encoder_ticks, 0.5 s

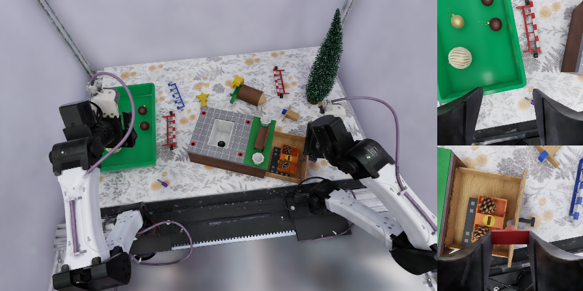R joints 29 35 48 -65 28 30, 161 -285 181, 71 -14 -69, -18 -98 1, 42. L joints 6 51 65 -57 13 11, 233 303 250, 73 -14 -66, -18 -98 1, 63. Camera -167 44 881, 46 -3 -89, -11 -99 -2
2379,2444,2589,1314,2362,2390,42,2115,2631,2790,1397,2196,2169,63

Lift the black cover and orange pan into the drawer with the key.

2475,2500,2587,1337,2414,2487,0,2115,2631,2790,1397,2196,2169,64
